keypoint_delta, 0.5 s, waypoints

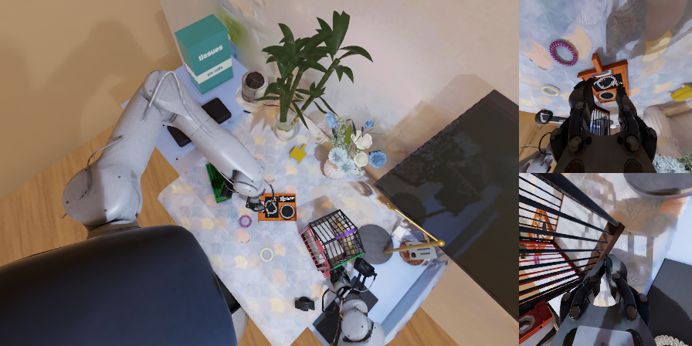R 278 1003 18, -5 70 71, 74 50 -44, 0. L -3 943 259, 10 99 -2, 29 -1 96, 35. Camera 1020, 0 93 36, 100 0 0

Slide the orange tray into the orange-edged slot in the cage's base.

R500500500500500500500500500 L466497487494500503525498507
